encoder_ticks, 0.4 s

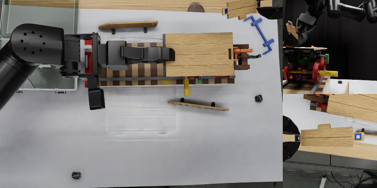R joints -68 -72 65 -102 -3 14 66, 527 -326 196, 33 27 -91, 91 16 37, 13. L joints -47 20 -60 -59 -66 -53 34, 421 -120 143, 0 -99 12, 1 -12 -99, 4. Camera 295 -1 699, 7 -10 -99, -1 -100 9
1278,1232,2790,891,2018,2202,2805,13,1515,2277,1364,1373,1299,1440,2434,4

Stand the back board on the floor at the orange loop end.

1336,1153,2779,912,1993,1943,2639,0,1515,2277,1364,1373,1299,1440,2434,0
